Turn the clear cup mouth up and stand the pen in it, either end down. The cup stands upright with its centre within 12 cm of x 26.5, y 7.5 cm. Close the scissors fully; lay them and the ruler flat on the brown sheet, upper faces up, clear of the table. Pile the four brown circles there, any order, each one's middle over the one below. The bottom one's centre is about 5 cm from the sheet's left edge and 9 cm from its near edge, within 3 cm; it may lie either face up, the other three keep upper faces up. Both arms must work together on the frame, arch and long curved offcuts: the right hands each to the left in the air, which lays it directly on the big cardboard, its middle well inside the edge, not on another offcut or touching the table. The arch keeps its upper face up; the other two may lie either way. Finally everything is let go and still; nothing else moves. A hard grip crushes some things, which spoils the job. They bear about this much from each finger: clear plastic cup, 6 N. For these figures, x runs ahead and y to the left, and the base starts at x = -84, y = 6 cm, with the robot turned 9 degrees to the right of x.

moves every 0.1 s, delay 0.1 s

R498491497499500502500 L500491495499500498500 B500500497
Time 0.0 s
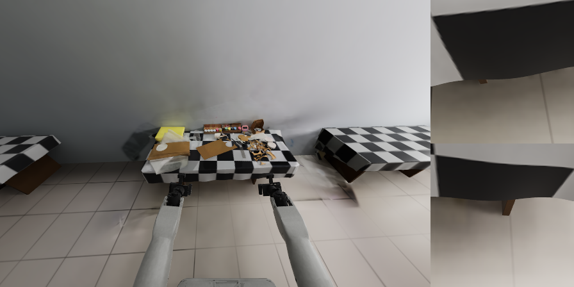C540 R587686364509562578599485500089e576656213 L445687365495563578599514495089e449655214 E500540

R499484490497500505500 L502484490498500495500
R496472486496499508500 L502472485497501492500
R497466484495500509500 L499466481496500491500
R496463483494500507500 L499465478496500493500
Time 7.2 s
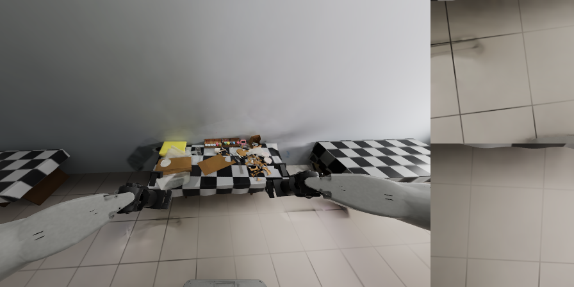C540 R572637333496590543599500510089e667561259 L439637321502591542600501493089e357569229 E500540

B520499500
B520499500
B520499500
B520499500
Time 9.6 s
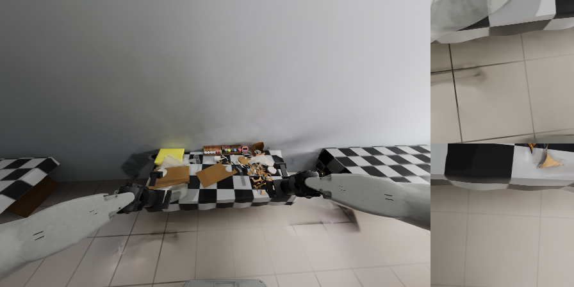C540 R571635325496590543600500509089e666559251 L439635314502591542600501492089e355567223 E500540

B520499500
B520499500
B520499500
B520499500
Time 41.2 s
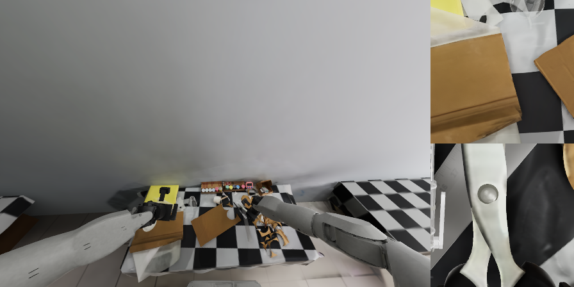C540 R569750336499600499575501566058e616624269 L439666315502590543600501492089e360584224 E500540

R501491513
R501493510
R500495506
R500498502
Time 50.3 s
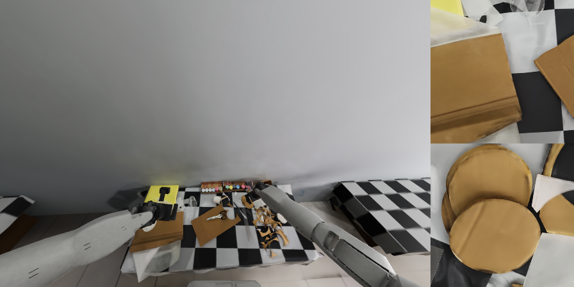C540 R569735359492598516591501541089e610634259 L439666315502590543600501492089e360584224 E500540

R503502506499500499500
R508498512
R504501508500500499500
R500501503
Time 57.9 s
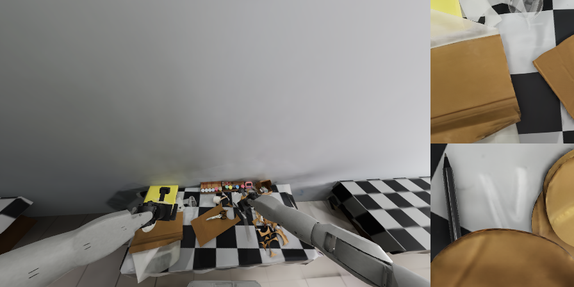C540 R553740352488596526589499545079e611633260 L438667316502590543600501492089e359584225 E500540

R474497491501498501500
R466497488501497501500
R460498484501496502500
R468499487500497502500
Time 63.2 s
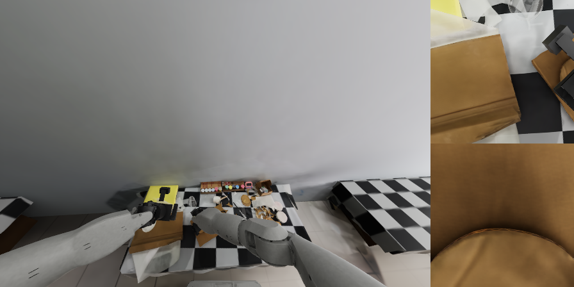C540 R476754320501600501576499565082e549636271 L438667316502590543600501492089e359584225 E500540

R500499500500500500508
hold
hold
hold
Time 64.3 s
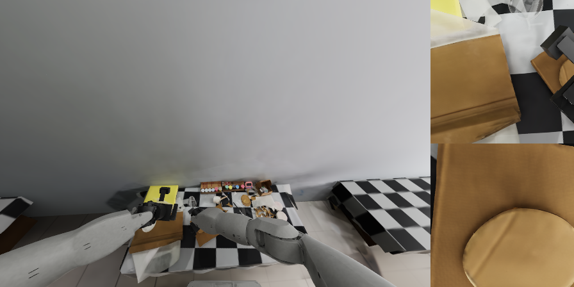C540 R474743318492600505573502568088e563635274 L438667316502590543600501492089e359584225 E500540

R545485526506492503500e552483518
R545491529505492502500
R529494521504495501500
R524493517503494502500
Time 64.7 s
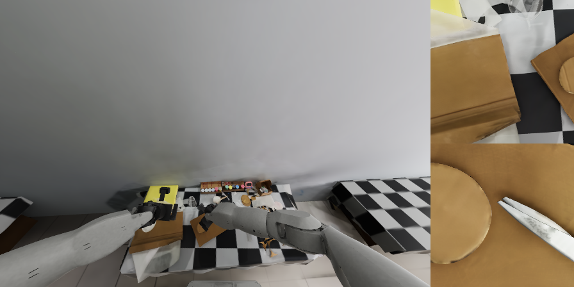C540 R492740328490599511566499575088e580631279 L438667316502590543600501492089e359584225 E500540

R524492517503492504500
R532493518503491504500e531488504
R531495520503495501500e524495498
R534497520502496499500
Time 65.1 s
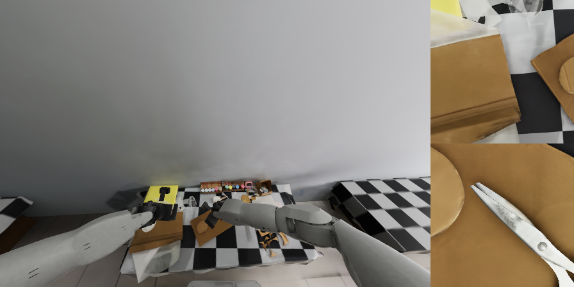C540 R499737334482598513557500582088e589626282 L438667316502590543600501492089e359584225 E500540

R531497514500493500500
R531494518501491501500
R523492519502495500500e515496498
R528491524502496499500e516498495
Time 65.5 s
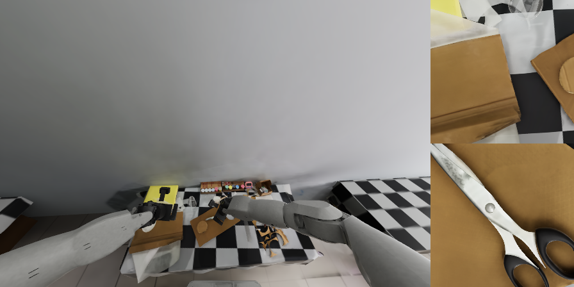C540 R509736338480598510548501588088e596622283 L438667316502590543600501492089e359584225 E500540

R531496519501494500500
R537503509498491499500
R529498513501495499500
R529492523502496499500e513498495
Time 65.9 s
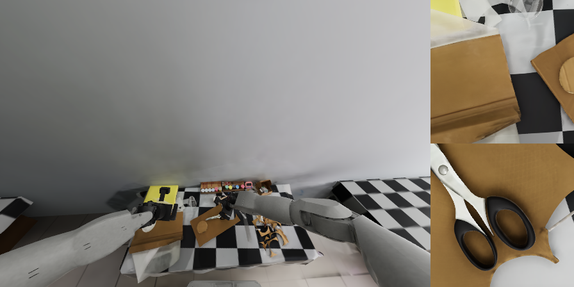C540 R521737340480598506539502592088e601620284 L438667316502590543600501492089e359584225 E500540

R529489526502493500500e513498494
R535496519500492500500
R529501508499495499500
R531499514500495497500e508498496
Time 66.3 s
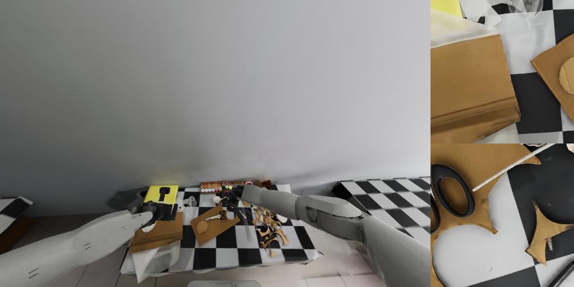C540 R531734349479598506530501595088e605618284 L438667316502590543600501492089e359584225 E500540

R530494519501493496500e506499497
R532495519500492496500
R525499510499495497500
R528495517501495496500e503497500
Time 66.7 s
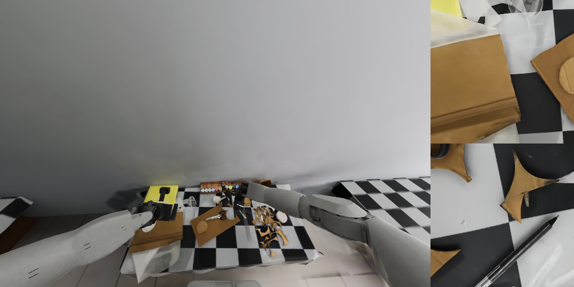C540 R541733353483599502520502598088e607617284 L438667316502590543600501492089e359584225 E500540

R530493521501493496500e503498499
R535495519500492496500
R527499511499495496500
R527497514500495496500
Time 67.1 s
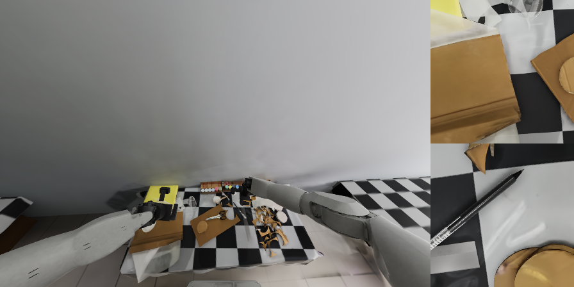C540 R552732360488599501510500599088e607615285 L438667316502590543600501492089e359584225 E500540

R527495517500493496500e498500500
R528493520501492496500e497501500
R522496516501495497500
R512509503499497497500
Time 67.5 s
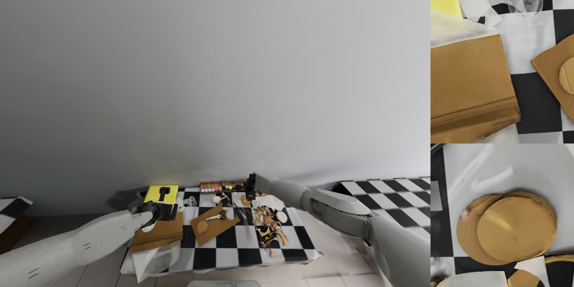C540 R563729367493600501501499600088e606615286 L438667316502590543600501492089e359584225 E500540

R504513502500499496500
R498513500500499497500
R495512499500499498500e484512496
R497510499e486512495
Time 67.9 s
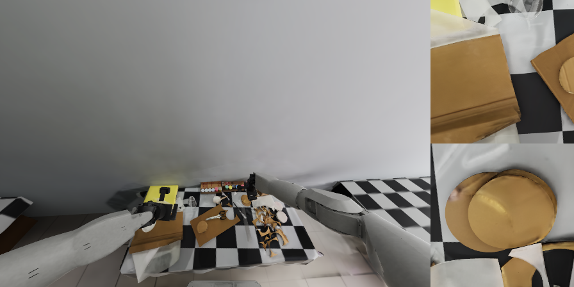C540 R565733369498600501499499600088e602616286 L438667316502590543600501492089e359584225 E500540

R500511497499500498500
R501510496
R501508499500500498500
R499507500
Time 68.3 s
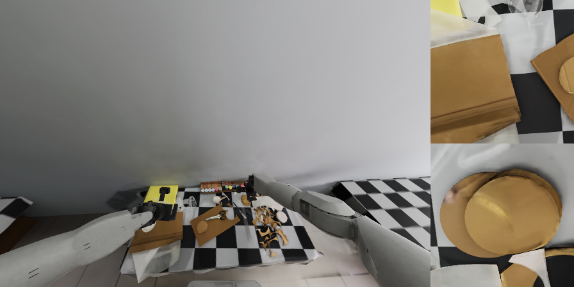C540 R566737368500600500500500600088e598619286 L438667316502590543600501492089e359584225 E500540

R498504500
R499502499
hold
hold
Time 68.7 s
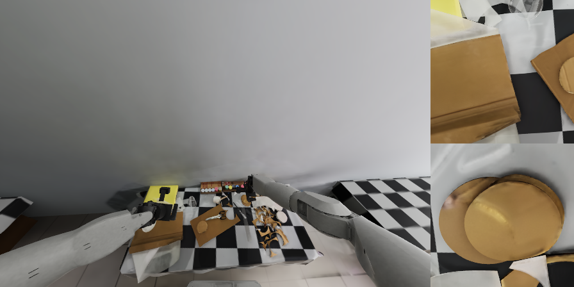C540 R565738368500600500500500600088e594620286 L438667316502590543600501492089e359584225 E500540

hold
R499508503497497499500
R497516506493495499500
R492524508491495499500e395518511
R484523502491494500500e380523507
R484525505492495500500e421527507
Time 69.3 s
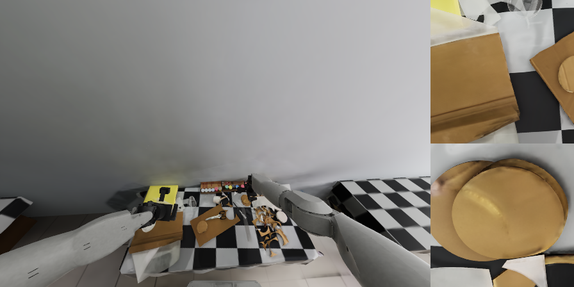C540 R567743372501600495495505600088e579623288 L439668315504591541600500492089e358586225 E500540

R489528498492497500500e445530504 L498502503
R494531495494499500500e469531502 L497501502
R495528496497500500500
R502521498
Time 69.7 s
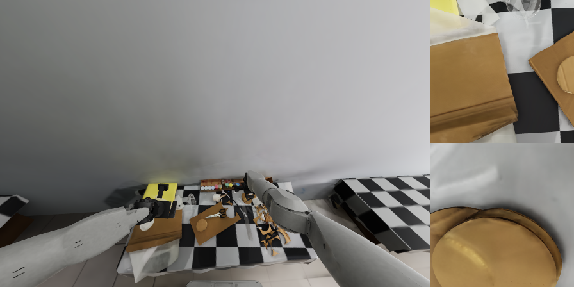C540 R566743369501599490492510599088e567623288 L442661314503591542600500492089e360582223 E500540

R504512495 L501498500
R504505490 L500496500
R503500487 L501493499
R504500483e574502493 L500492499
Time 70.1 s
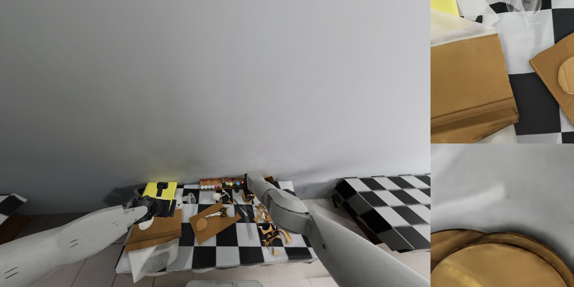C540 R565741370501600490490510599089e571622289 L441655315501590543600502493089e361578222 E500540

R504499482e582505493 L501494499e498500499
R507500481e580506493
R508499479e563504492 L499505500
R507501482500500500500e549503491 L500505498
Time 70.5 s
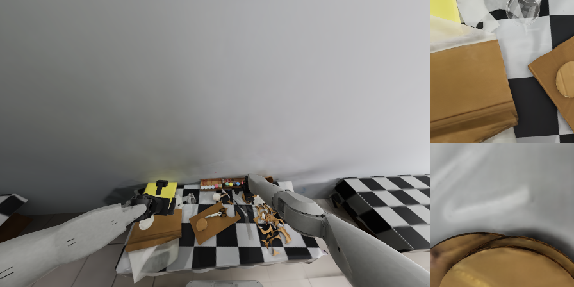C540 R565742365502599489490511599089e584623287 L441654315502590543600501493089e361578222 E500540

R506504488503500500500 L500501500
R505504495e521504494
R500504497506499501500e522505492
R498506498510499501500e525507489
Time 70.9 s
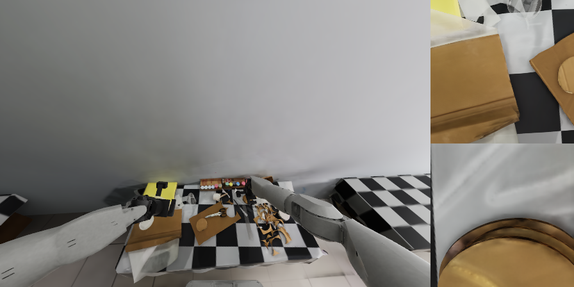C540 R567742363502600495490505599089e596623284 L441655314502590543600501493089e361578222 E500540

R500507496506500501500
R508506494
R507503498
R506503498
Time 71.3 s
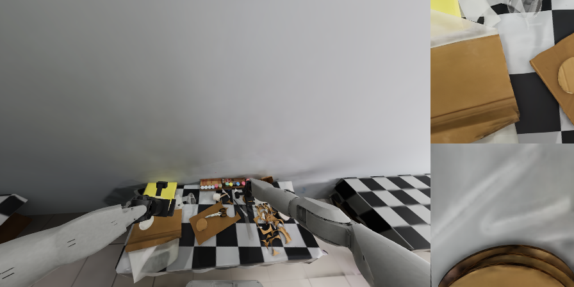C540 R565743363499600501490499599089e599624282 L441655314502590543600501493089e361578222 E500540

R506503498
R506503498
R505503498
R505503498
R505503498
R504503498
R503503499 L500502500
R502502499
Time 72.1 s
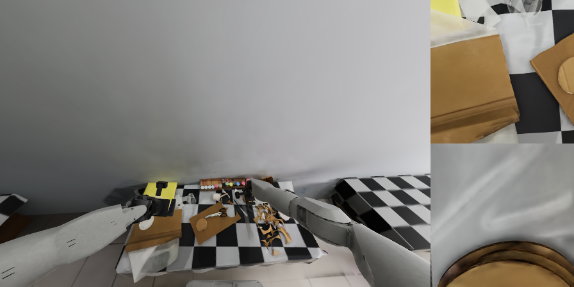C540 R565743363500600501490499600089e599624282 L441655314502590543600501493089e361578222 E500540

R502502499
R502503499
R501502499
R501502499
R501502500
R500502500
R500502500
R500502500
hold
R500502500
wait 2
R501501501
R503499503
R505501504
R507502504
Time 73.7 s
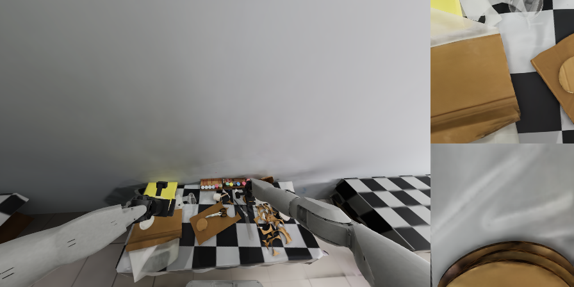C540 R566743363499600500490500599089e599624282 L441655314502590543600501493089e361578222 E500540

R506502504
R505502503
R504501504
R504501504
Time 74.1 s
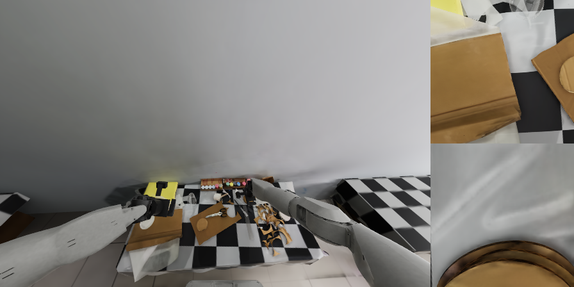C540 R562746360499600499490501600089e595627280 L437658312502590543600501493089e357581220 E500540

R504501504
R505501503
R504501504
R505501504
R504501503
R504501503
R505501504
R504501504
R504501504
R505498503
R505495503
R505496503
R499497503
R491499504
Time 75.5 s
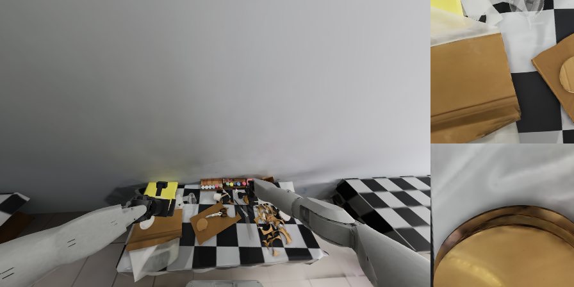C540 R568746360503600500491501600089e597626279 L437658312502590543600501493089e357581220 E500540

R488501505
R486501504
R487502505
R487502504502499502500
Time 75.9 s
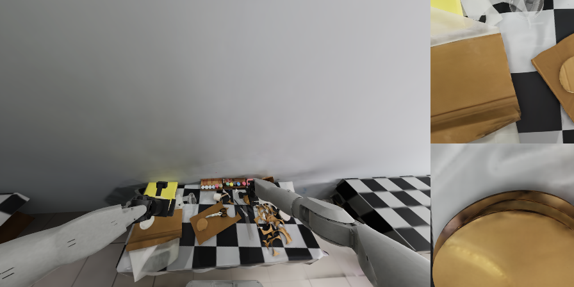C540 R568746360503600498492502600089e597626279 L437658312502590543600501493089e357581220 E500540

R487502504502499502500
R488502504502499502500
R488502504502499502500
R489502504
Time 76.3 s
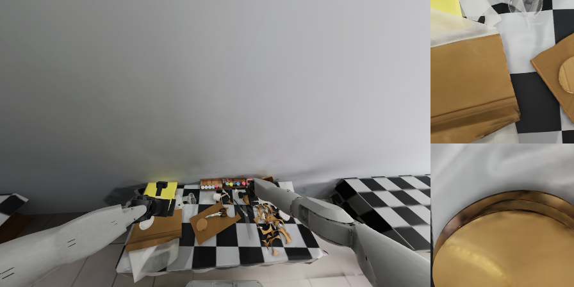C540 R572743362502600498491502600089e601623282 L441655314502590543600501493089e361578222 E500540

R489502504
R490502504
R490502503
R490502503
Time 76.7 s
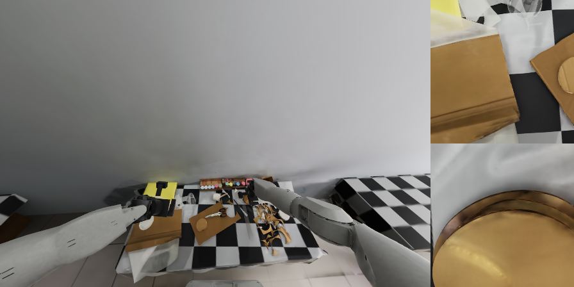C540 R572743363502600498491502600089e601623282 L441655314502590543600501493089e361578222 E500540

R490502503
R490502503
R490502503
R490502503
R490502503
R490501503
R489498505503499503500
R488494507504499505500
R485495506503499505500
R484496506502499503500
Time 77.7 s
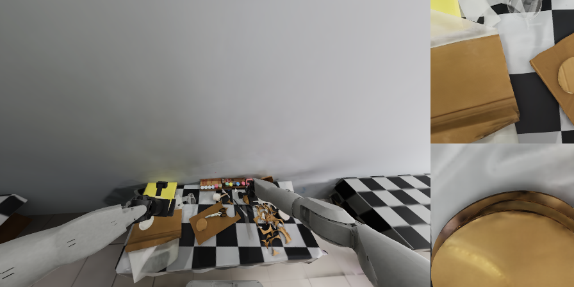C540 R571743363501600501490499600089e602623282 L441655314502590543600501493089e361578222 E500540

R481497506
R481496506
R481496506501500503500
R483496507501499503500
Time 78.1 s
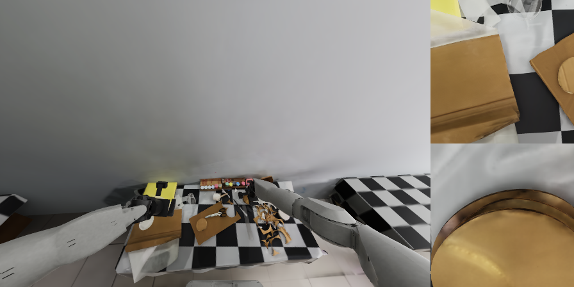C540 R572743363502600501491499600089e602623282 L441655314502590543600501493089e361578222 E500540

R483496507501499503500
R482496506501499503500
R482496506502499503500
R485497506502499503500
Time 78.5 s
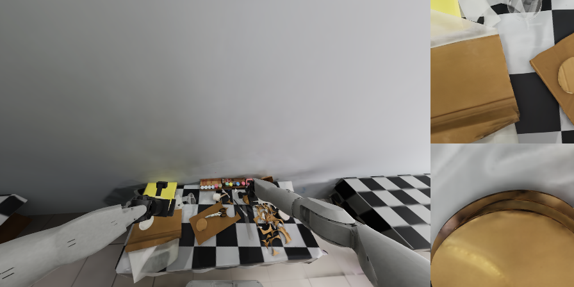C540 R571743363502600501491499600089e602623282 L441655314502590543600501493089e361578222 E500540

R489498503
R498499501
R503500501
R504501500
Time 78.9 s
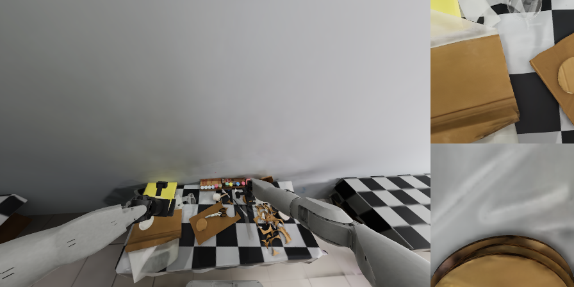C540 R566743364499600502489498599089e601624282 L441655314502590543600501493089e361578222 E500540

R504502500
R503502500
hold
hold
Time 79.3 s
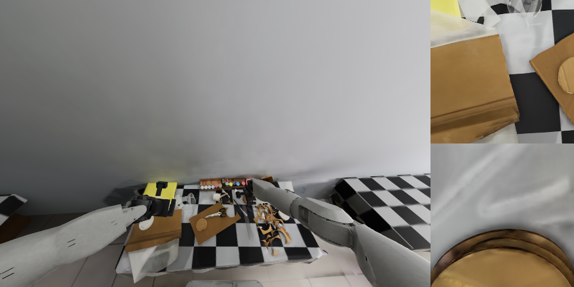C540 R566743364499600502489498599089e601623282 L441655314502590543600501493089e361578222 E500540

hold
R502501501498501499500
R505501501497501498500
R504502501
R499502501
R497504500
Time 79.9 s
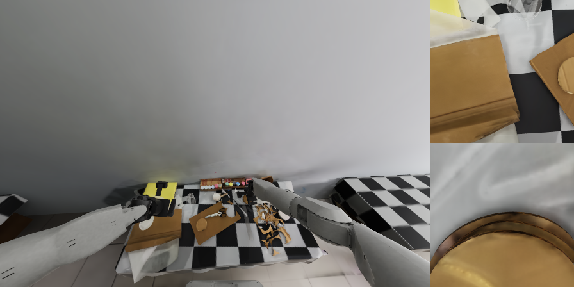C540 R569743363500600500491500600089e599623283 L441655314502590543600501493089e361578222 E500540

R498506500
R498506500
R498505500
R498503501
